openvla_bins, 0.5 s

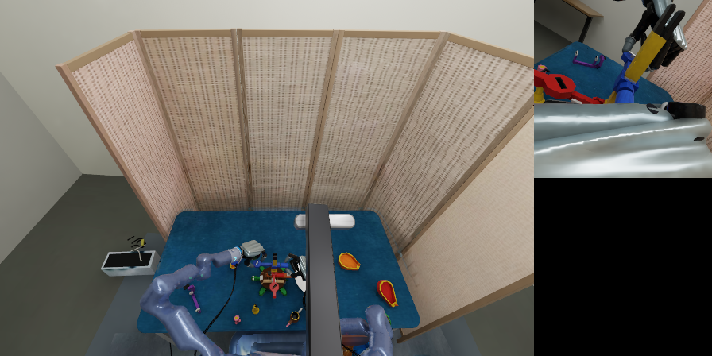R 96 429 1127, -98 8 18, -4 -97 25, 21, tips -33 85 129, -31 129 131, -28 83 92, -42 84 79, -72 97 93. L -52 413 1111, 18 92 35, 79 -35 51, 38, tips 17 80 124, 15 138 128, 15 85 84, 29 85 71, 58 99 87. Camera 1302, 0 -70 -72

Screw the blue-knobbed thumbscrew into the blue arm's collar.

127 127 128 56 125 126 0 128 128 128 128 128 128 128 128 128 128 128 128 128 128 128 128 128 128 128 128 128 0 128 128 128 128 128 128 128 128 128 128 128 128 128 128 128
